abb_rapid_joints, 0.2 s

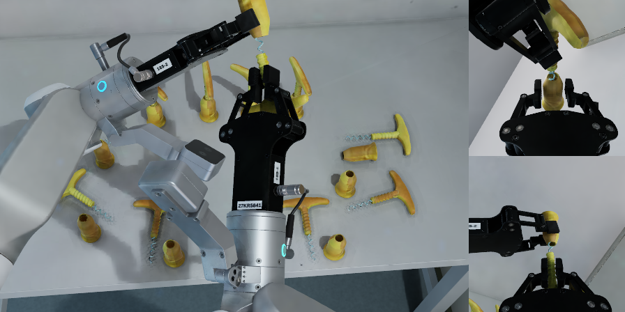R joints 37 12 -54 -109 -7 52 -46, 536 -35 385, 94 -6 34, -27 -76 59, 10. L joints -65 16 53 -47 75 -32 59, 585 -20 415, 12 -84 53, 68 -32 -65, 28. Camera 149 1 870, 52 -1 -85, -1 -100 1
T_ROB_R: MoveAbsJ [36.7,12.1,-54.4,-108.9,-7.1,51.6,-45.9], vmax, fine, tool0;
T_ROB_R: g_MoveTo 9.8;
T_ROB_L: MoveAbsJ [-65.1,16.3,53.5,-46.7,74.9,-31.6,59.0], vmax, fine, tool0;
T_ROB_L: g_MoveTo 28.5;

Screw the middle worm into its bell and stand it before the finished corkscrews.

T_ROB_R: MoveAbsJ [37.9,11.4,-54.1,-107.8,-6.9,51.7,-45.4], vmax, fine, tool0;
T_ROB_R: g_MoveTo 0.0;
T_ROB_L: g_MoveTo 0.0;
